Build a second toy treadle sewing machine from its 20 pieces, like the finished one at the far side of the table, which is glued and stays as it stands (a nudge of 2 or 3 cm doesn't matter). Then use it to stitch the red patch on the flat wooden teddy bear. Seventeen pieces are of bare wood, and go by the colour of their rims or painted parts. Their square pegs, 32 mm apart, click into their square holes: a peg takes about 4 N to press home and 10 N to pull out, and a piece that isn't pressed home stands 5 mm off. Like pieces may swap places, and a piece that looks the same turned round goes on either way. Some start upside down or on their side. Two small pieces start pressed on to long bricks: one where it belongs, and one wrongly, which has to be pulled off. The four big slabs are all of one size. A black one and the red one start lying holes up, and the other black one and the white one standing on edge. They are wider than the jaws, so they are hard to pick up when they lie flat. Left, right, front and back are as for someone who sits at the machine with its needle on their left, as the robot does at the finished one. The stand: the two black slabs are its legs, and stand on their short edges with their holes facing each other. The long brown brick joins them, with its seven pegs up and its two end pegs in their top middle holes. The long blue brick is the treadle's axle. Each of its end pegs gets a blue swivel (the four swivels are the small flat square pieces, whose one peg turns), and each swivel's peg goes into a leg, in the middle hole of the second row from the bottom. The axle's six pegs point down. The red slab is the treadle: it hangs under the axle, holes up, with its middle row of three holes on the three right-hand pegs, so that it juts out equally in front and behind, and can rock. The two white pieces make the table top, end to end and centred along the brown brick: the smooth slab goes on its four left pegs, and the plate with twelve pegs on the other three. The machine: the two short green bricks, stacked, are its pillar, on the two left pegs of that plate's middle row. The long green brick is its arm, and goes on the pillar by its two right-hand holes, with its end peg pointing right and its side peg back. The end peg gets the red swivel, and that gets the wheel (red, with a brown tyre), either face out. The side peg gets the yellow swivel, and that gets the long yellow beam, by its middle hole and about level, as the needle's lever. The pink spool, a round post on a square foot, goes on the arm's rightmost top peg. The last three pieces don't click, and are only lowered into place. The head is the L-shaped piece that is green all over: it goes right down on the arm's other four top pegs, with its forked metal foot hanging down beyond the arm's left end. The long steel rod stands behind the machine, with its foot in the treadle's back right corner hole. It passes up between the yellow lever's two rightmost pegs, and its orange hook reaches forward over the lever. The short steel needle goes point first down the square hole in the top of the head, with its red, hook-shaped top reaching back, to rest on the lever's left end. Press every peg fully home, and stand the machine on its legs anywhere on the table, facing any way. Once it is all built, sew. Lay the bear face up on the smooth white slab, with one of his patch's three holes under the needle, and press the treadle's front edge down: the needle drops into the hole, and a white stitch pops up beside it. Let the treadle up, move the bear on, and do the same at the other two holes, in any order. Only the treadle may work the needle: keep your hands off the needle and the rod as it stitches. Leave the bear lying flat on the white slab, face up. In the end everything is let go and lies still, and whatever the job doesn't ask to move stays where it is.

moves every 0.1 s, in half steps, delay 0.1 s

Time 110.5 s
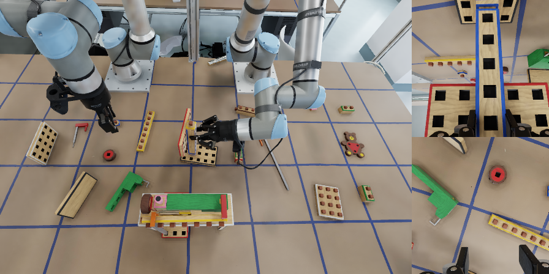C560 R431636338500600500464500593059 L494656343411543515483501401032

L500508500
L500508500
L500508500
L500508500
L500506500
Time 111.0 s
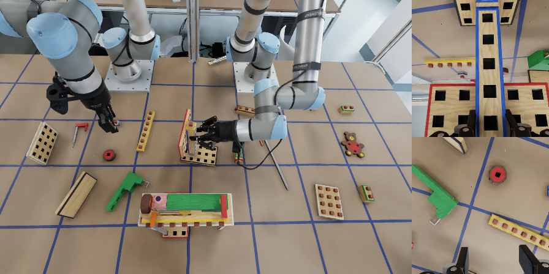C560 R431636338500600500464500593059 L494657343411543515483501401032

hold
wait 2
R510484500500498500507
R518468502500498500507
R544452504500484500507
R566442506500470500507
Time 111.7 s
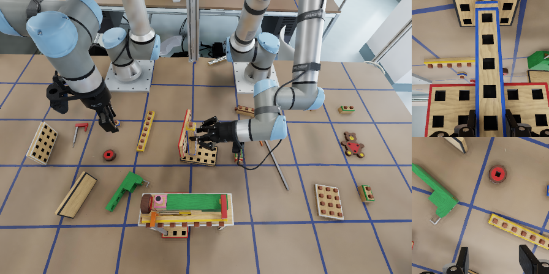C560 R432634338500600500463500593061 L494657343411543515483500401032

R572450506500464500500
R568462506500464500500
R562476504500468500500
R556484504500472500500
R552488504500474500500
